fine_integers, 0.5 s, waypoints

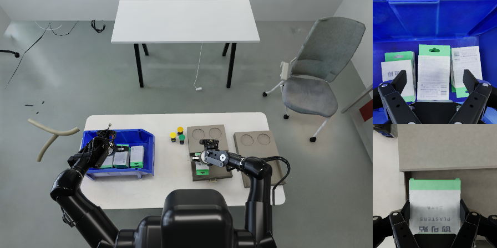R 436 -101 77, 26 11 -96, 5 -99 -10, 72. L 472 370 148, 36 -5 -93, -2 -100 5, 88. Camera 1 8 1275, 49 -2 -87, -1 -100 1
43635,-10117,7706,-30101,-509,-3994,7207,47181,37000,14782,30392,-102,5646,8755

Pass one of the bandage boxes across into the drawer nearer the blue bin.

43888,-10361,7504,-30697,-1071,-4479,6916,47114,36952,12921,30704,-427,5792,8776
